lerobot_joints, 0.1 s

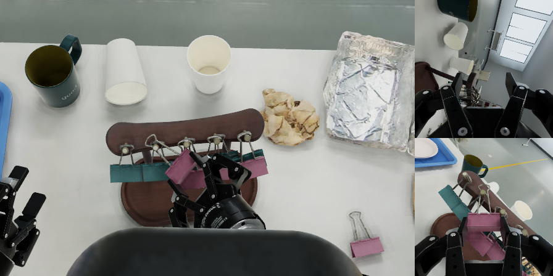R joints 22 -6 20 94 19 -31 29, 350 26 195, 72 49 -49, 68 -61 40, 50. L joints 27 21 -74 -96 -127 13 18, 320 249 213, 92 -31 -22, 28 16 95, 67. Camera 48 -13 1149, 35 1 -94, 2 -100 0
{"right_j1.pos": 22.4, "right_j2.pos": -6.4, "right_j3.pos": 20.0, "right_j4.pos": 93.7, "right_j5.pos": 19.0, "right_j6.pos": -31.0, "right_j7.pos": 28.6, "right_grip.pos": 56, "left_j1.pos": 26.7, "left_j2.pos": 20.6, "left_j3.pos": -74.1, "left_j4.pos": -95.8, "left_j5.pos": -126.7, "left_j6.pos": 13.1, "left_j7.pos": 17.5, "left_grip.pos": 76}

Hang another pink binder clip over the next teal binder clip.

{"right_j1.pos": 20.9, "right_j2.pos": -7.2, "right_j3.pos": 20.6, "right_j4.pos": 94.2, "right_j5.pos": 17.9, "right_j6.pos": -30.6, "right_j7.pos": 27.8, "right_grip.pos": 9, "left_j1.pos": 26.7, "left_j2.pos": 20.6, "left_j3.pos": -74.1, "left_j4.pos": -95.8, "left_j5.pos": -126.7, "left_j6.pos": 13.1, "left_j7.pos": 17.5, "left_grip.pos": 76}
